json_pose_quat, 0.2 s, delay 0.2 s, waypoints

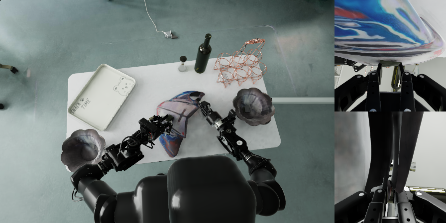R 479 -148 66, 86 46 -20, 19 6 98, 10. L 380 26 103, 60 -66 -45, 65 73 -19, 33. Camera 74 49 1166, 31 -1 -95, -8 -100 -1
{"right": {"position": [0.479, -0.148, 0.066], "rotation": [0.314, 0.410, 0.656, 0.550], "gripper": 0.010}, "left": {"position": [0.380, 0.026, 0.103], "rotation": [0.453, 0.256, 0.813, -0.261], "gripper": 0.033}}

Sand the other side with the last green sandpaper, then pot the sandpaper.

{"right": {"position": [0.475, -0.149, 0.057], "rotation": [0.310, 0.411, 0.665, 0.541], "gripper": 0.000}, "left": {"position": [0.389, 0.041, 0.097], "rotation": [0.455, 0.239, 0.818, -0.258], "gripper": 0.000}}
